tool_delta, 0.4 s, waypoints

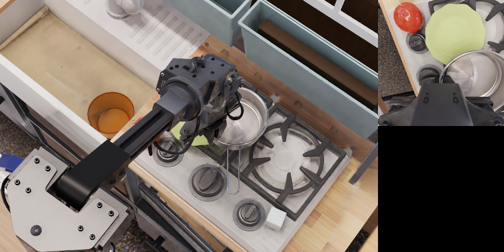R 30 756 323, -1 100 -5, 80 4 60, 7. Camera 848, 0 92 40, 100 0 0

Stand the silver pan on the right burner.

R408550526498498439493
